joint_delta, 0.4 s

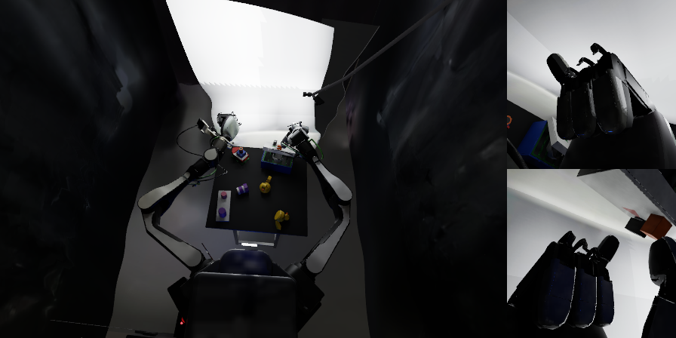R joints 8 -86 102 -41 -53 4, 620 -139 186, 20 68 -70, -84 49 23, 34, tips 40 101 68, 43 42 74, 23 74 5, 38 72 -10, 49 71 -26. L joints -2 -66 70 99 18 39, 632 185 302, 58 30 -76, 70 -66 27, 46, tips 33 -108 76, 34 -36 78, 17 -76 7, 31 -76 -4, 42 -80 -24. Camera -171 -5 1272, 51 2 -86, 4 -100 0

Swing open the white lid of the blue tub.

R391553236073370706528t499508501i499492502 L500500500500500500506t500500500i500500500
